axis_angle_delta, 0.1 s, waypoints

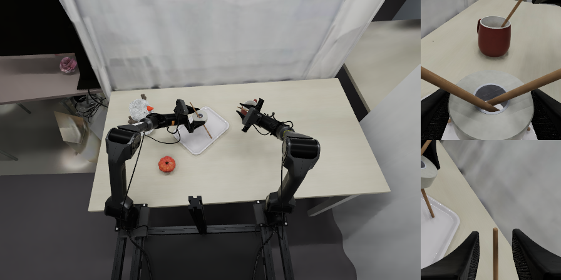R 435 -197 191, 73 65 -22, 62 -49 62, 31. L 440 0 130, 31 -89 -33, -94 -33 2, 74. Camera -187 -41 1041, 48 -1 -88, -4 -100 -1

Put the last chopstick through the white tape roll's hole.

right position: 1.6 0.4 -1.0; rotation: -0.12 -0.60 -0.80 0.6; gripper: 3.2
left position: 0.0 0.0 0.1; rotation: 0.22 -0.92 0.31 0.2; gripper: 3.3
